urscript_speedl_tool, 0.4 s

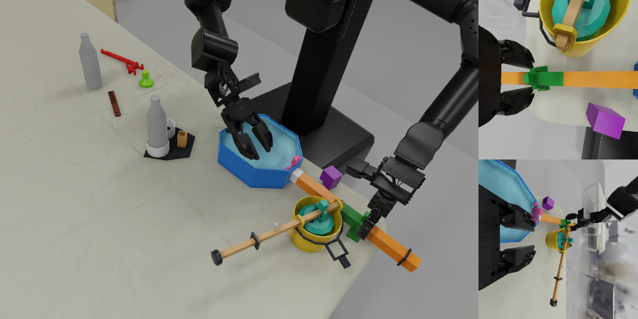R 156 705 708, 59 57 -56, -69 0 -73, 38. L 482 829 556, 3 100 -3, 66 0 75, 49. Camera 865, 9 72 69, 99 -13 0

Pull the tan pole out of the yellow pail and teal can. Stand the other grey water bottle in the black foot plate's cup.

speedl(in_tool([0.000, 0.000, 0.000, 0.00, 0.00, 0.00]), a=5) # right
rq_move(134) # right
speedl(in_tool([0.001, 0.001, -0.033, 0.00, -0.02, 0.01]), a=5) # left
rq_move(94) # left
